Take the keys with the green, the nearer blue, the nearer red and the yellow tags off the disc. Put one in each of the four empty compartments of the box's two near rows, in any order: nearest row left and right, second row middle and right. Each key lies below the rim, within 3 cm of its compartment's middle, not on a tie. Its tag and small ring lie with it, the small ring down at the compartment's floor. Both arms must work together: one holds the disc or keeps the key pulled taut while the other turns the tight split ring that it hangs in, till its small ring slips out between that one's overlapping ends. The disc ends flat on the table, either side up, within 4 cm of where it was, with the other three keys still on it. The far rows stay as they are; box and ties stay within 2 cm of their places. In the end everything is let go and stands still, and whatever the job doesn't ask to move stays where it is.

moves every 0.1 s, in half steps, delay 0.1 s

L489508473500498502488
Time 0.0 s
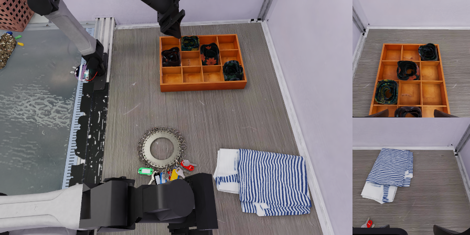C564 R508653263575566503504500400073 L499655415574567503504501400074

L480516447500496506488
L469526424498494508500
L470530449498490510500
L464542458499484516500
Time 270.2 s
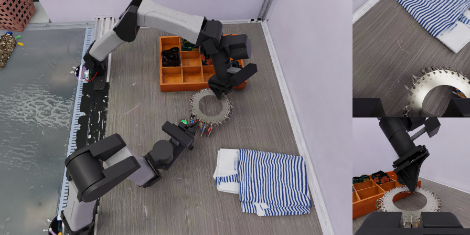C564 R515689339563497578578501437001 L538688366533584457423497436027

R496498496 L497494486494502502490
R496500498 L497494486
L499494488
L499494488
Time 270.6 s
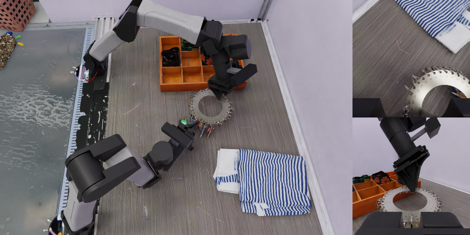C564 R515689339562497578578501438001 L537688365532584456423496436027

L499494488
R496504498498500502514 L499494488
R496506496498500502511 L499494488
R494508494498500502510 L498494490
R492508490 L504498500
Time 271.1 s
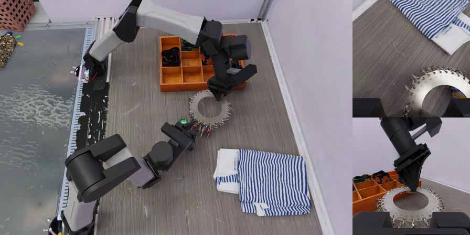C564 R514689339562497578579501438014 L536687363531583453422493437027

R491506486494502504500 L509502514
R489504481490502508500 L511502519
R489500485477504519500 L515502515502500498490
R492498490467506526500 L517502513502504498490
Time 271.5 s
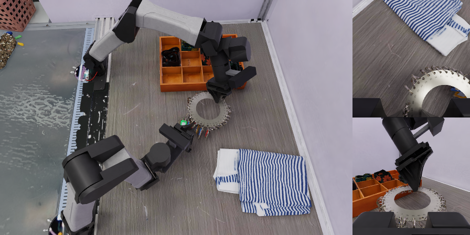C564 R512689338562499579579501438011 L535687361529583452422492438027

R494502494458508532500 L522504511504508498490
R496514494454508538500 L522520511504510500490
R492530494448510544500 L515538515508512504490
R484538489444508545500 L507548516508514508490
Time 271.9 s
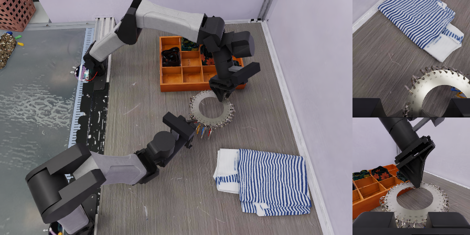C564 R513683337563515576577502436011 L538682359530580448419493442027

R480532489444508543500 L505546516508514510490
R481524485446508542500 L505540514506514510490
R483520483448508542500 L505536514506514508490
R483516485448506542500 L503536512506514508490
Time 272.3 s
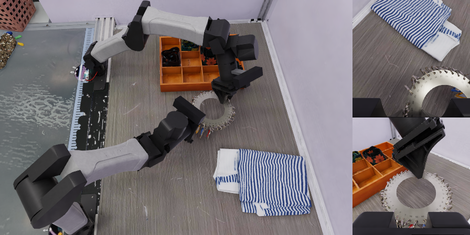C564 R513684338560544567574502433011 L539683358525581447416491447027

R483520487448506542500 L499538518506510508490
R484524489450506542500 L497546522508506510490
R480526489450504542500 L491550524507504512490
R483522485450506542500 L491548518507504512490
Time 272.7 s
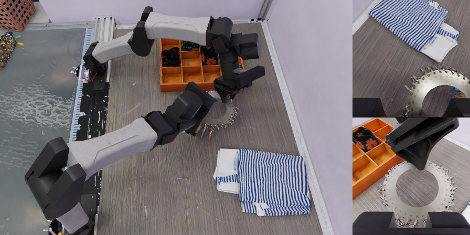C564 R513683338553564556572502430011 L541682357524580445413493451027

R485518485452506540500 L491542514508502510490
R485512485452506540500 L491540514506502510490
R485512483465504528500 L489538512505502512490
R485510483477502515500 L489538512505502512490
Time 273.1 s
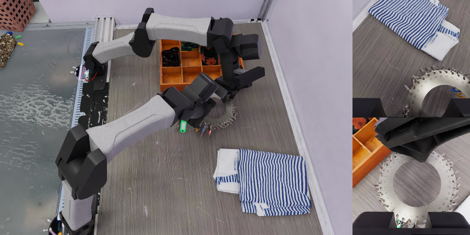C564 R513684339536585538570502429011 L541683358524581446413493451027

R485510483486502507500 L488538509505502512490
R489508487488502503500 L489538514506500510490
R492506492490502502500 L495536516506500508490
R496504494492500500500 L499532518506498506490
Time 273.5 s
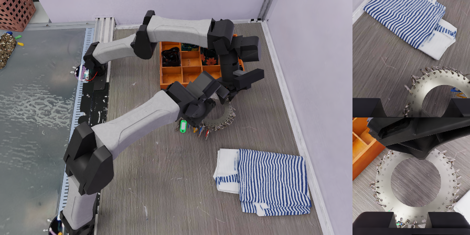C564 R511685337532589533569502428011 L539685357520581445413489452027

R500502498494500500500 L507514518506498500490
L507514518506498498490
L507514518
L509516518506498498490
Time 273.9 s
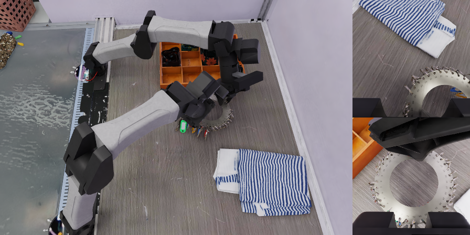C564 R511685337532589533569502428011 L538686357518582445413487453027

L511508519506498496490
L513502519506498494490
R498504498 L513502521506498494490
R496506496 L515502521506498494490
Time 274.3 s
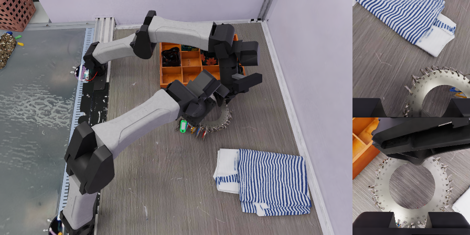C564 R511684337533589532569501428011 L538688357517582445413486453027

R496506496 L515502521506498494490
R496504496 L515502521506498494490
R494506496 L511506521506498496490
R494508496 L511510521506498498490
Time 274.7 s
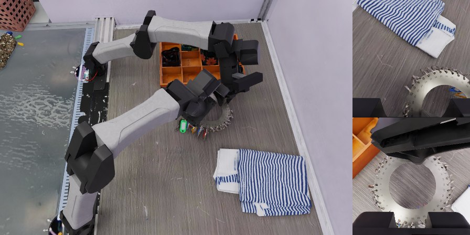C564 R512684337533589531569500427011 L538687357518582445413487453027

R494508496 L509510520506498498490
R494508496 L509512520506498498490
R494508496 L507516520506496500490
R494508496 L507518520506496500490
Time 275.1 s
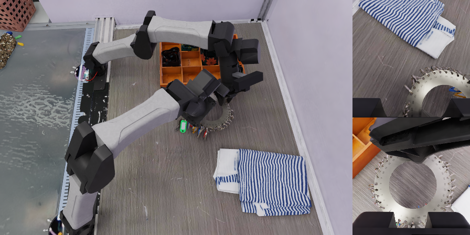C564 R512684337533589531569500427011 L539686357518581445412488453027

R494506498 L509516520506496500490
R494506498 L511508521506496498490
R496506498 L513504519504496496490
R496504498 L511510519506496498490
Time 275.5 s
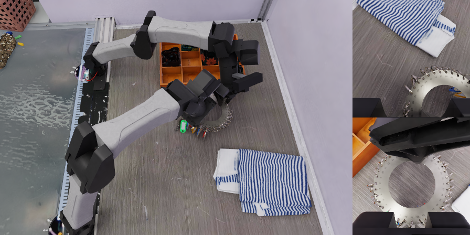C564 R511684337533589531569500427011 L538686357518582445413488453027

R496504500 L509516520506496500490
R496504500 L509516520506496500490
R496504500 L509516520506496500490
R496506498500500500488 L509516520506496500490
R496508498500500500488 L509516520506496500490
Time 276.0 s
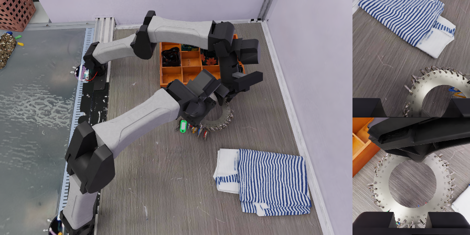C564 R511684337533589531569500427006 L538686357518581445412488453027

R498504500 L507518516506498500490
R500500500502500498500 L505520514508498500490
R506492506508500490500 L503522514508500502490
R513484513517500483499 L503526514508500502490
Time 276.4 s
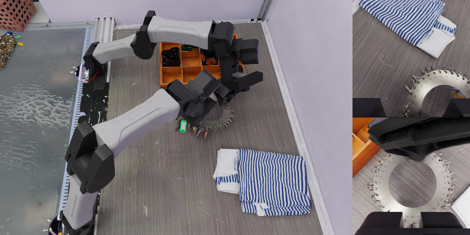C564 R512685337533589531569500427001 L539686358519582446413489453027

R515472513525500473499 L501526512508500502490
R515456515532498467499 L499520512506500502490
R515448513536498462499 L500514510
R519442517540500458499 L504508510
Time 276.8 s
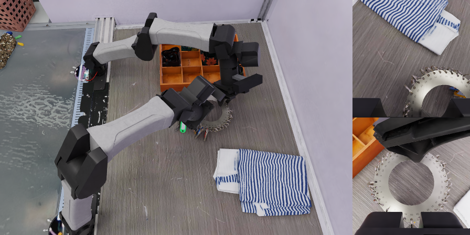C564 R511687337538585535569499427001 L539689358517583447413488452027

R521440519542500456499 L504504508
R523438519542500456499 L504504508
R523438521542498456499 L506504508
R523436521544498456499 L508496508
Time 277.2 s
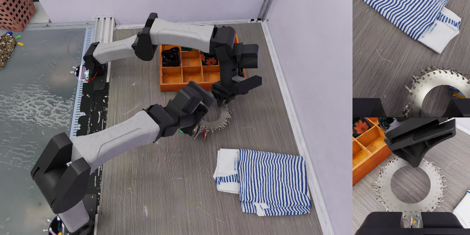C564 R510687336551572547569499427001 L538690358516584448413487452027

R521434521544498454499 L508494508502500494490
R519432519544498454499 L508494508502500494490
R519430517544498454499 L508494508502500494490
R519424517546498452499 L508488508502500494490
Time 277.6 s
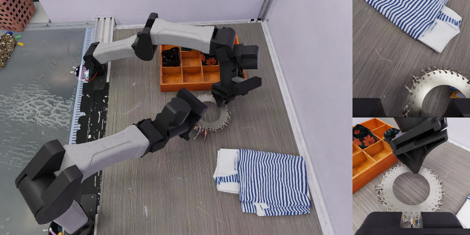C564 R510688336559558556569499428001 L538692358515584448413486452027

R519420515548500452499 L510484508502500492490
R517416513548500452499 L510484508502500492490
R518414511548500450499 L510484508502500492490
R516414509548500450499 L510484508502500492490
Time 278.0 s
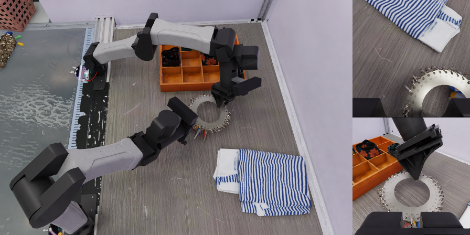C564 R510688337566540563569499428001 L538692358515584448413486452027

R514412509550500450499 L510484508502500492490
R516412509550500450499 L510484510504500492490
R514424507548500452499 L510482508504500490490
R510434502546500454499 L508480506504500490490
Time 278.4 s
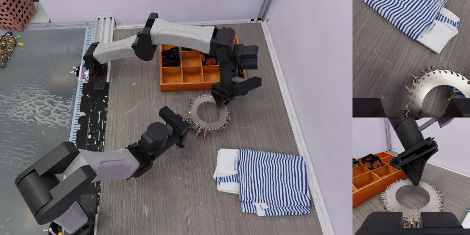C564 R509688336571522567569499427001 L538691358515583447413485453027

R506444500540498462499 L506482506502500492490
R504450498534498468499 L504482504502500494490
R502454498527498473499 L504480502
R500460496523498479499 L504478500
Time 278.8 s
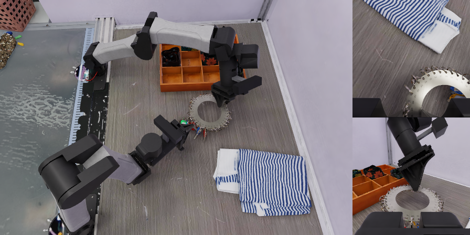C564 R510689337573505569569499427001 L538690358516584448413487452027

R500464496519498483499 L502482500
R496480496510498490499 L500496500500500500490
R494492496506498496499 L496514500
R492502496502498500499 L494516500500500504490
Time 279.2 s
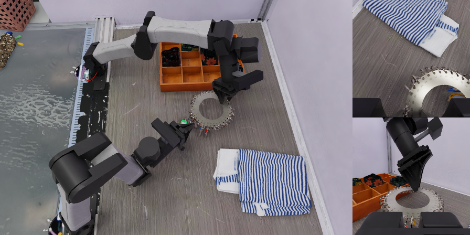C564 R511686337573496568568499427001 L539685358520583447413491452027

R492504496 L496514498
R494502496 L496512498
R494494496 L502492496
R496490496 L502490496
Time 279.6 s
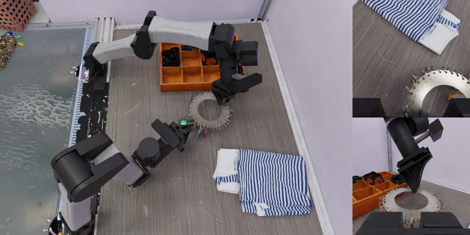C564 R510688337573497569569499427001 L538688359518584448413489452027

R496490496 L502492498
R496490496 L502492498
R496490496 L502492498
R496490496 L500490496
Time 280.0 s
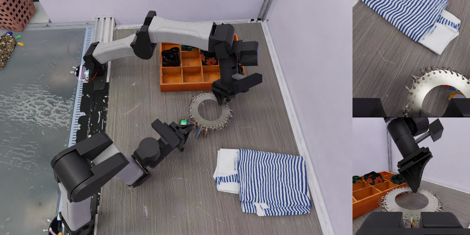C564 R510688337573497569569499427001 L538688359518584448413489452027

R496490496 L500490496
R496490496 L500490498
R496490496 L502490498
R496488496 L502490498
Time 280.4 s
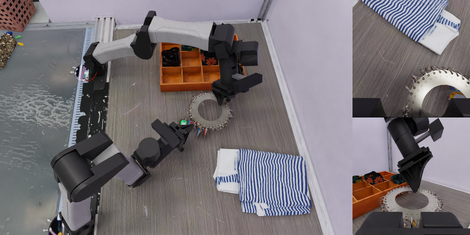C564 R510688337573497569569499427001 L538688359518584448413489452027

R498488498 L500490496
R500490498 L500490496
R502490498 L500490496
R502490498 L502490498
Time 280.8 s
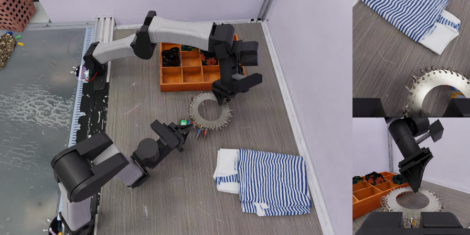C564 R509688336572497569569500428001 L538688359518584448413489452027

R502490498 L502490498
R502490498 L502490498
R502492498 L502490498
R502490498 L500490498
R502490498 L500490496
R502490498 L500492496
R502490498 L500490498
R502492498 L502490498
R502492498 L502490498
R502492498 L502488498
R502492498 L502488498
R502486498 L496488494496500500490
R504484498 L492490490496502502490
R506476500 L489492487
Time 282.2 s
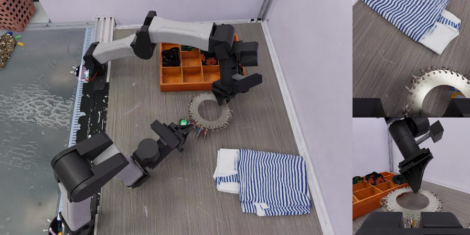C564 R509688336572497569569500428001 L538688359518584448413488452027

R508468500504500496499 L487496487498502504490
R508454502506500492499 L488506493
R510438504511500486499 L492512500504502504490
R510422506513500483499 L494518504508504502490
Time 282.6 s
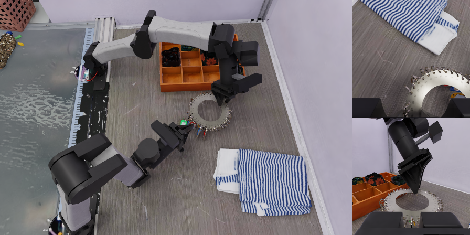C564 R510687336572497569569500428001 L538688358517583447413487452027

R512408509517500479499 L496524508510504502490
R512400509519502477499 L495536512514504503490
R514390511521500473499 L495548516516502505490
R514382511523500471499 L497552518518502505490
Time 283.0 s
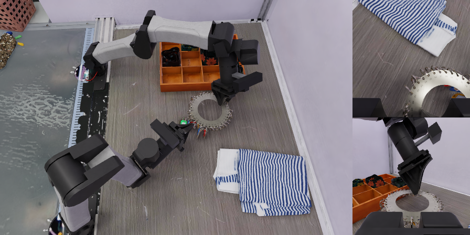C564 R510685336572496569569500428001 L538687358518583446413487452027

R514372511526500467499 L499550522520502503490
R514366511528502465499 L501544520518504501490
R514366511528502465499 L501544522518504501490
R516368511528502465499 L503544522520502501490
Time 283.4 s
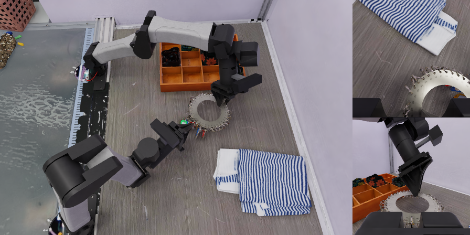C564 R509685336572497570570500428001 L537688358516583447413486452027

R514368511528502465499 L503546524520502501490
R514368511528502465499 L505544524520502501490
R514366511530502465499 L507546526520502499490
R514388511523500471499 L507538522518502499490
R512410511519500477499 L507536520514502499490
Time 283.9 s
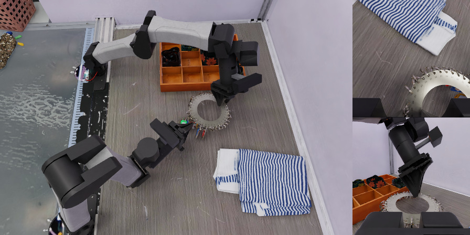C564 R510684336572496570570500428001 L537688358517583447413487452027

R512432509513502483499 L507524516512502499490
R510450506509502488499 L507518514510500496490
R510454506509502488499 L509516514508500496490
R508470504504502494499 L509516512508500498490
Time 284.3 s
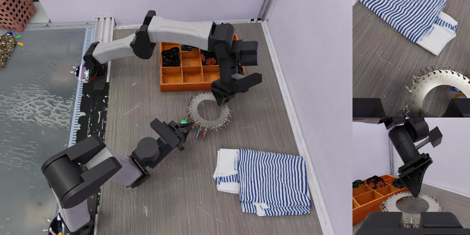C564 R510684336572496570570500428001 L537687358517583447413487452027

R506478504502500496499 L510508510506500496490
R506486504500500498499 L508506508504500496490
R504496502498502500499 L504516506
R504494504 L502512506
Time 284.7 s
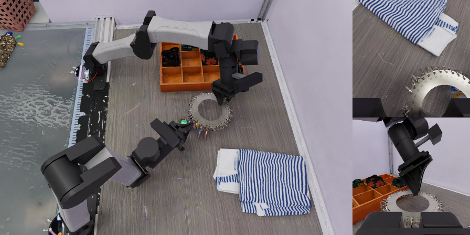C564 R510684336572497569569500428001 L538687358518583447413489452027

R504494502500502500499 L504502504
R502500502498500502499 L504500504502500498490
R502506502496500502499 L504502502
R500512502494500504499 L500512502500500502490
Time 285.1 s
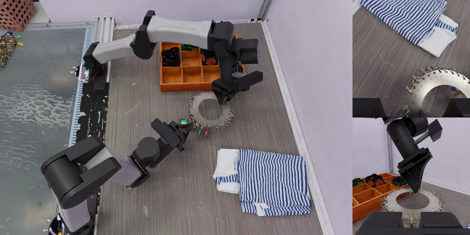C564 R510685336572498569569500428001 L538686358519583447413489452027

R500514500494500506499 L500510500
R500514500494500506499 L500510500
R500512502494500504499 L500506500
R500512500496500504499 L500506500
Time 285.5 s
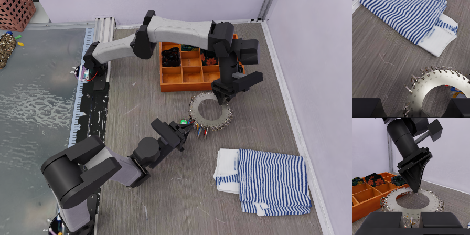C564 R510685336572498569569500428001 L538686358519583447413489452027

R500512500496500504499 L500506500
R500510502496500504499 L500506500
R500510502496500504499 L500506500
R500510500496500504499 L500506500
R500510500496500504499 L500506500
R500510502496500504499 L500506500
R500510502496500504499 L500506500
R500510500496500504499 L500506500
R500510500496500504499 L500504500
R500510502496500504499
R500510502496500504499
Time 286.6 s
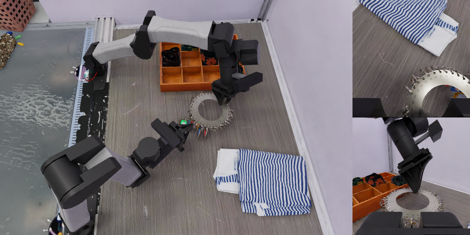C564 R510685336572498569569500428001 L538687358519583447413489452027

R500510500496500504499
R500510502496500504499
R500510502496500504499
R500510500496500504499
R500510500496500504499
R500510502496500504499
R500510502496500504499
R500510500496500504499
R500510500496500504499
R500510502496500504499
R500510502496500504499
R502502504498494502499 L494502508500494500490
R502494508500488498499 L487502515502488500490
R500492510500482498499 L483494523502482500490
R504482510502480494499 L493472524502478492490
R508478508504480494499 L495464524503478488490
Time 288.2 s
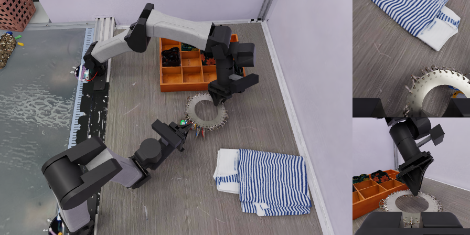C564 R508687336568500573573501432001 L535691360516584448416484449027

R508476510504480494499 L495464528503476488490
R507476514504478494499 L493466530502474490490
R505480514504478494499 L491468530504474492490
R505484514502478494499 L485472525504474494490
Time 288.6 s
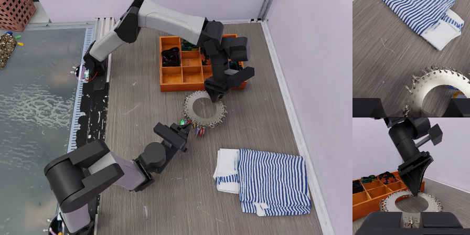C564 R508685337560499580580501440001 L532689362522583449420485442027

R503488516502478496499 L481474521502474496490
R505482516504484494499 L481482511502482498490
R507476516504490490499 L484486501502488500490
R509464514507494486499 L490500502500492504490
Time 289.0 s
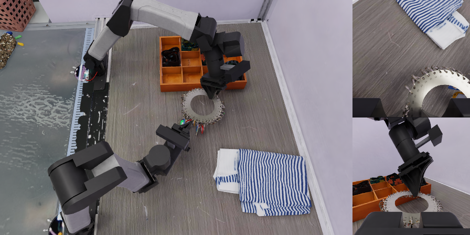C564 R508684337552497585585501448001 L530687365527583452427486434027

R511452515511496482499 L492514508498494506490
R513438515513498479499 L492526510496494508490
R515424517515498473499 L490538510495496512490
R515410517519498469499 L489546512497496512490
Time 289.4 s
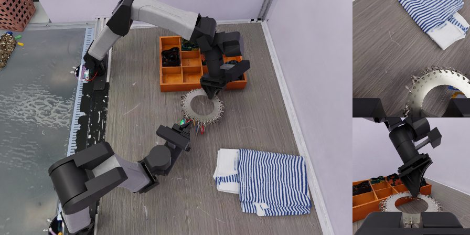C564 R509683337551497586586501449001 L529688366527583450429482432027

R515398515522498465499 L491554514499498512490
R515396513522500465499 L489566516499498514490
R515390513524500463499 L489574518501498516490
R515390513524500463499 L491580518501498516490
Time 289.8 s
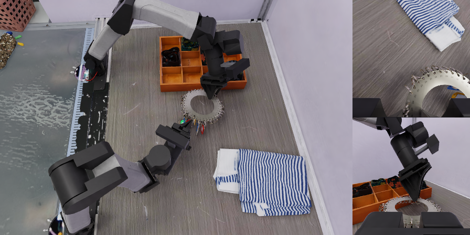C564 R509682338550494586586500450001 L529689366525579444430475433027

R513390513524500463499 L493582518503498516490
R514392511522500463499 L493582518503496516490
R514392511522500463499 L493582520503496514490
R514390511522500463499 L495582522503496512490
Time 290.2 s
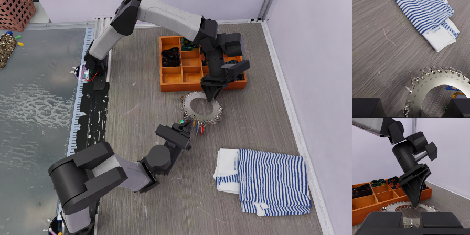C564 R509681338550494586586500450001 L529692365521575438431466436027

R516390511522500463499 L497582522505494512490
R516390511524500463499 L499576524510496510490
R516390511524502463499 L501570528516494507490
R516406509519502469499 L503556524516494505490
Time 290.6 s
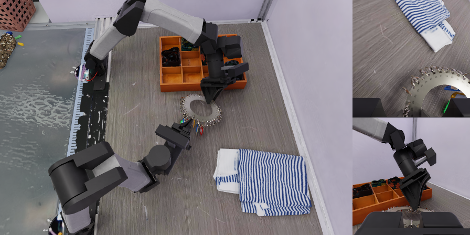C564 R509681338550494586587500450001 L528695364517572432433458439027

R514424509515500475499 L505546522514494503490
R512444509511500480499 L505536518510494500490
R512460509509500486499 L507528516508494500490
R512464507507500488499 L507528516508494500490
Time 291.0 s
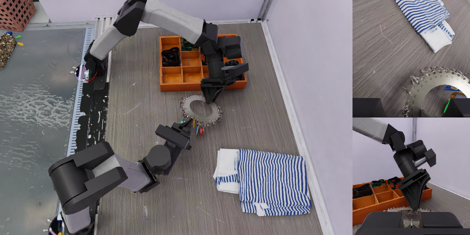C564 R509681338550493586586500450001 L528696364517571432433458439027

R510476506504500492499 L509522516508494500490
R510486506502500494499 L509516514506494500490
R508494504500500498499 L509512512504494500490
R508500504 L509510512504494500490
R508500504500500500499 L509510512504494500490
R506506504498500502499 L512506511502494500490
R506512504498500504499 L510504510500494500490
R506516502496500506499 L510500508500494498490
R504522502494500508499 L512498507498494498490
R504522502496500508499 L510500504
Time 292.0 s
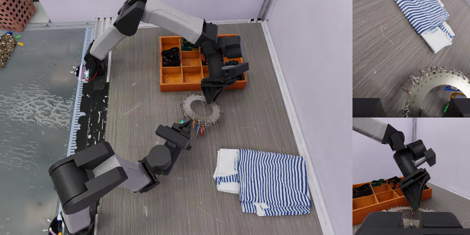C564 R509681338550494586586500450001 L529695364518570431433457439027

R504520502496500506499 L504500502
R504518502496500506499
R504518502496500506499
R504518502496500506499
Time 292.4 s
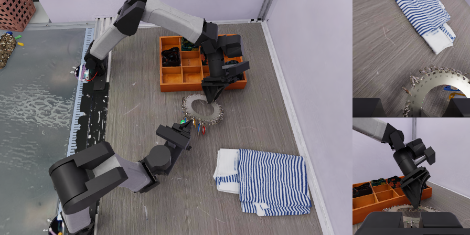C564 R509682338550494586586500450001 L529695365519570431433458438027

R504518502496500506499
R504518502496500506499
R504516504496500506499
R502514504
R500508502
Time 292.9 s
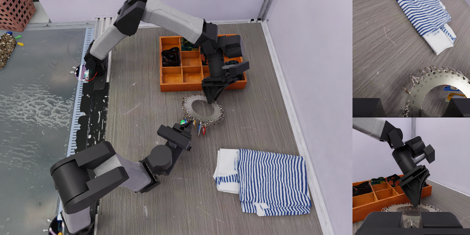C564 R509683338551496586586501449001 L529696365519570431434457438027

R500506502
R500504502
R500504502
R500504502
R500504502
R500504502
R500504502
R500504502
